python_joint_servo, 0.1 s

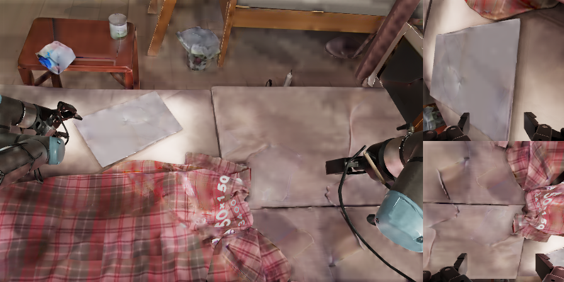R joints 46 -126 111 -95 -71 -42, 376 -422 417, 47 1 -88, -3 100 0, 87. L joints 83 -48 89 -164 -119 -53, 785 273 78, 41 -53 -74, -45 59 -67, 74. Camera -7 1 993, 62 -17 -77, -10 -99 13
right.servo_j([0.798, -2.206, 1.937, -1.665, -1.231, -0.735])
right.gripper.move(0.087)
left.servo_j([1.448, -0.834, 1.552, -2.855, -2.071, -0.926])
left.gripper.move(0.074)

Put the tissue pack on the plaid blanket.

left.servo_j([1.446, -0.839, 1.551, -2.848, -2.066, -0.929])
